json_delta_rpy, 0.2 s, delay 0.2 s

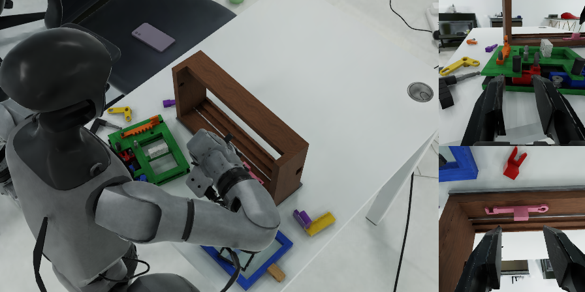R 282 -94 79, 47 -4 -88, 10 99 1, 41. L 115 156 37, 97 -24 2, -24 -97 0, 28. Camera -168 -475 1054, 40 38 -84, 69 -72 0

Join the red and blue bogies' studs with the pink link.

{"right": {"position": {"x": 1.7, "y": -0.1, "z": -1.7}, "rotation": {"roll": -0.3, "pitch": -0.2, "yaw": 0.2}, "grip": 0.53}, "left": {"grip": 0.36}}
